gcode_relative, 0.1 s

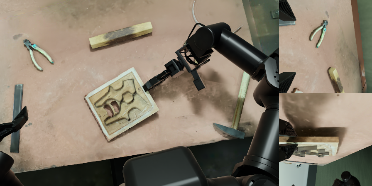R 378 -39 41, -32 85 -41, -15 39 91, 15. L 370 437 162, 75 -32 -58, -38 -92 2, 103. Camera 165 27 921, 22 -3 -98, -16 -99 0

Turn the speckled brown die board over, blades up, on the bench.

T1 G91 G1 X0.0 Y-0.6 Z-1.1 A0.4 B0.1 C0.2 S0.0
